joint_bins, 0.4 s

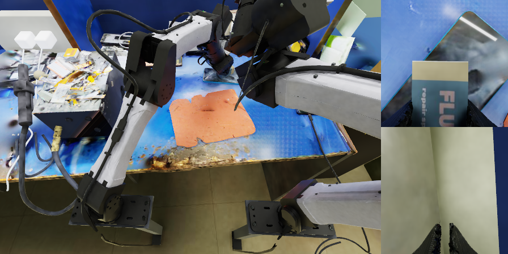R joints 38 76 52 61 45 78, 356 -111 456, 87 -23 43, 47 16 -87, 10. L joints -29 150 137 -53 11 25, 512 -82 38, 26 -35 -90, -82 -57 -2, 37. Camera -75 1 562, 53 5 -85, 5 -100 -3

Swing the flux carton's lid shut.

128 128 128 128 128 128 30 128 128 129 127 128 128 93
